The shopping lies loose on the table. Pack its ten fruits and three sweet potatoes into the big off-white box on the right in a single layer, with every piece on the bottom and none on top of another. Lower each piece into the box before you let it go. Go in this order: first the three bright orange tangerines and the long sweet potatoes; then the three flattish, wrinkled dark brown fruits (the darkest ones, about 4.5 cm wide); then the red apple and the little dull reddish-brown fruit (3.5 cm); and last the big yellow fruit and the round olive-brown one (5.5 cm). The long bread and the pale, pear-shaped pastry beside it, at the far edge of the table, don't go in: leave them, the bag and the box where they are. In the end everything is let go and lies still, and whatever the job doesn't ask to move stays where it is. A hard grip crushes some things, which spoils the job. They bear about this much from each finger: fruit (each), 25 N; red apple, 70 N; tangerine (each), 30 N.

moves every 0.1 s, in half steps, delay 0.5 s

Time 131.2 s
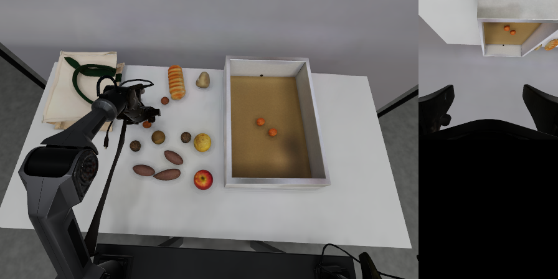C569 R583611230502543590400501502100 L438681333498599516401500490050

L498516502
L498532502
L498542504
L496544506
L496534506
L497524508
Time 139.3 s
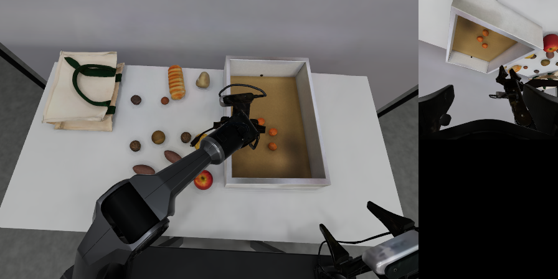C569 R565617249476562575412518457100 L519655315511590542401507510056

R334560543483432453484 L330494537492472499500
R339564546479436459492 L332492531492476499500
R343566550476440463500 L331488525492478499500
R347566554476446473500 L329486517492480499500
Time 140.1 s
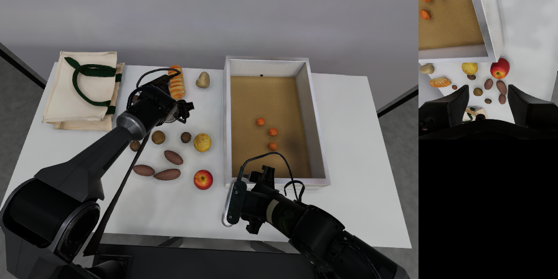C569 R513638267473590534482530406056 L462652326495593536405506471056

R360602541492478499500 L326482471496482496500
R382608528496484502500 L335482464498484496500
R403608516498488502500 L347484460498486496500
R442576504500494502500 L398492466498492496500
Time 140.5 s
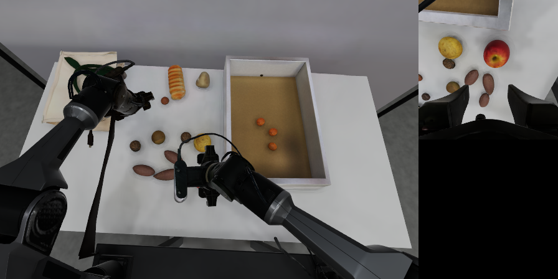C569 R488652278475595517507519402056 L433649329492594532409506459056

R470544496 L442496478
R488514497 L479496489
R490494503 L496494494
R490490505 L500494496
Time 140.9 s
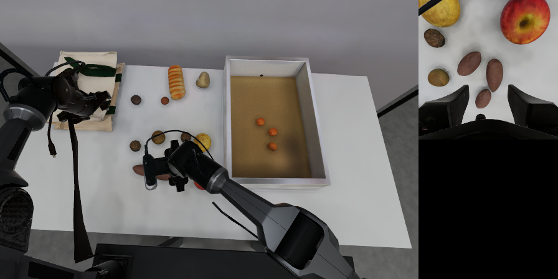C569 R467671285473596512516517403056 L405647324490595530414507449056

R490490503 L500494496
R492490503 L500494496
R492490503 L500494496
R494492502 L498494496
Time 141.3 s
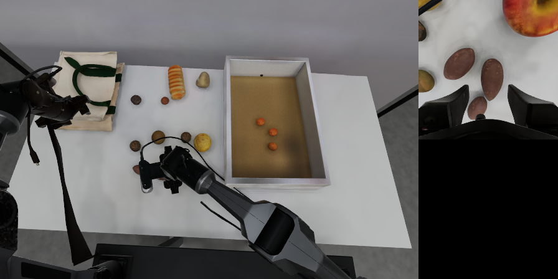C569 R464678284474596511518516403056 L397648322490595529415507448056

R494494500 L498496496
R496498500
hold
hold
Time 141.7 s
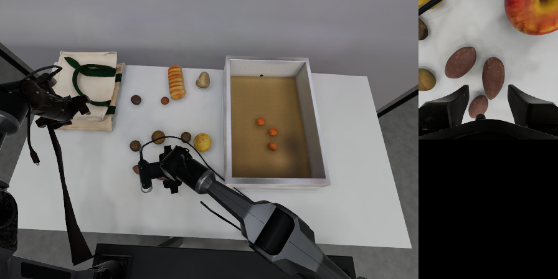C569 R464678284474596511518516403056 L398647322491595529415507449056

hold
hold
R494508496
R490516497
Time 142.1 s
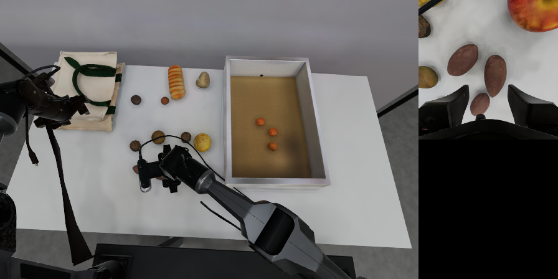C569 R463677284473595512518517403056 L397647321491595529415508448056

R490534499498502500500
R492550499
R496556498
R498556498
R500542498
R504532500
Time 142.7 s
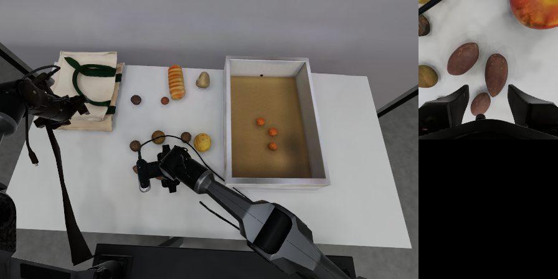C569 R462679285472595512518517403056 L397647321491595529415508448056

R504522498
R506516498
R506512498
R506508498
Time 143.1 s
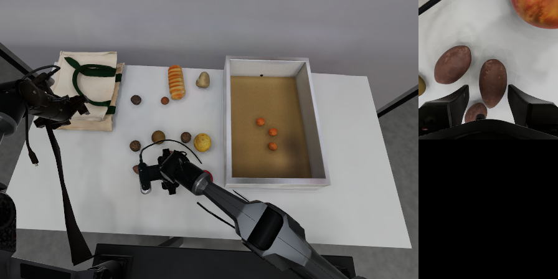C569 R461687284472595512517517403056 L397647321491595529415508448056

R506508498498500498477
R506506498498500498478
R506506498498500498490
R506506498498500498495
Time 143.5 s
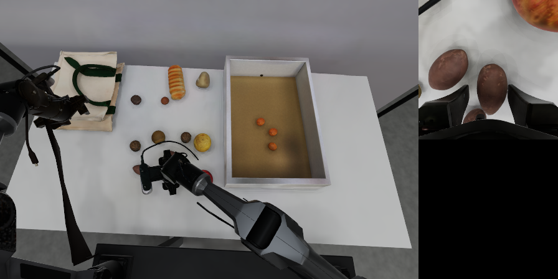C569 R461689284472595512517517403056 L397647321491595529415508448056

R506506498498500498495
R506506498498500498495
R506504498500500498505
R506504498
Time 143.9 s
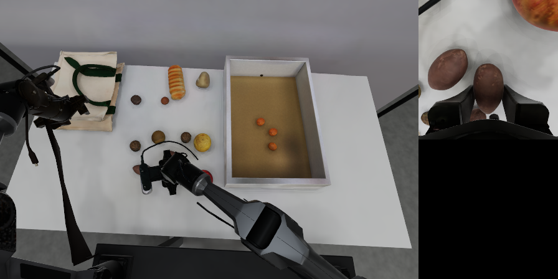C569 R461689284472595512517517403039 L397647321491595529415508448056

R504504498
R504504498
R504504498
R504504498
R504504500
